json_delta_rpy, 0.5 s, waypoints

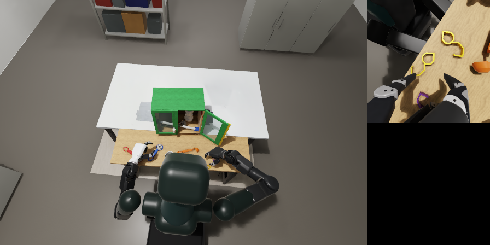R 320 -174 63, -20 29 -94, 83 56 -1, 45, tips 21 63 204, 17 127 203, 3 69 135, -20 76 137, -43 84 138. L 362 201 106, 46 -77 -44, 86 27 44, 39, tips 5 82 186, 10 142 181, 20 97 133, 42 104 129, 65 111 125. Camera -82 -16 1277, 49 2 -87, 9 -100 2

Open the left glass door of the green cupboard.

{"right": {"position": {"x": 0.1, "y": 0.1, "z": 0.0}, "rotation": {"roll": 0.0, "pitch": -0.1, "yaw": 0.0}, "grip": 0.54, "thumb": {"thumb_x": 0.0, "thumb_y": 0.2, "thumb_z": 0.0}, "index": {"index_x": 0.0, "index_y": -0.4, "index_z": 0.0}}, "left": {"position": {"x": 54.0, "y": -57.1, "z": 32.3}, "rotation": {"roll": -31.7, "pitch": 1.0, "yaw": 14.7}, "grip": 0.36, "thumb": {"thumb_x": 0.1, "thumb_y": 1.1, "thumb_z": -0.2}, "index": {"index_x": 0.0, "index_y": -1.3, "index_z": -0.1}}}
